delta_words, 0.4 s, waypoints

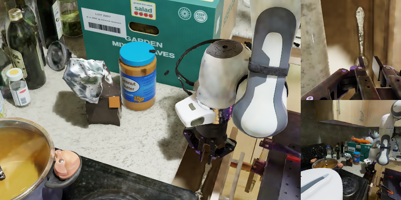R 145 755 619, 0 100 1, 90 0 -44, 20. Camera 740, 0 67 75, 100 0 0

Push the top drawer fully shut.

R right 46 up 18 near 33 tipaway 2 cw 40 tipright 7 close 12
